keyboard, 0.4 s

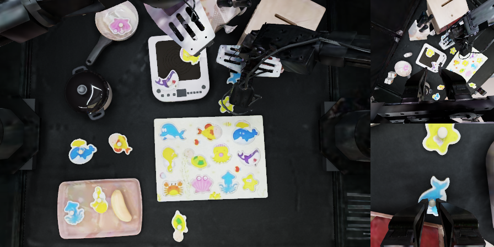R 164 660 186, 1 100 -1, -97 1 24, 11. L 8 417 202, 25 95 18, 59 0 -81, 26. Camera 677, 2 100 7, 100 -2 0

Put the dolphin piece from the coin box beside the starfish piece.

R> f1 z13 L> a2 r3 s2 z7
